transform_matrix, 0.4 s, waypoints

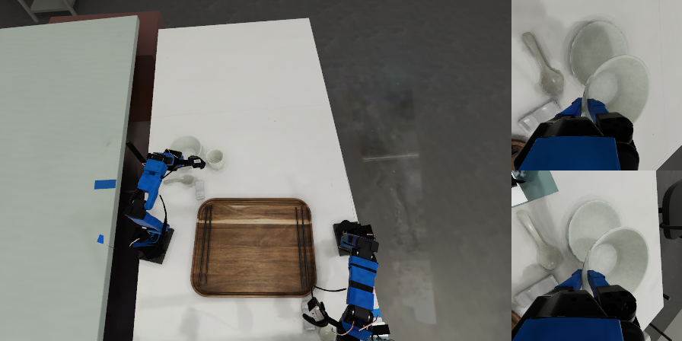R -299 -209 127, -51 17 -84, -80 26 54, 4. L 265 238 126, 48 -12 -87, 84 -23 49, 4. Camera -197 -26 912, 46 1 -89, -2 -100 -2
right matrix: -0.309 -0.803 -0.510 -0.299 -0.951 0.260 0.168 -0.209 -0.002 0.537 -0.844 0.127; gripper: 0.004
left matrix: 0.257 0.841 0.476 0.265 0.966 -0.228 -0.119 0.238 0.008 0.491 -0.871 0.126; gripper: 0.004

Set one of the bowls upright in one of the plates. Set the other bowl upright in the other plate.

right matrix: -0.237 -0.828 -0.509 -0.340 -0.971 0.201 0.126 -0.226 -0.003 0.524 -0.852 0.068; gripper: 0.000
left matrix: 0.144 0.857 0.494 0.306 0.990 -0.129 -0.064 0.264 0.009 0.498 -0.867 0.068; gripper: 0.000
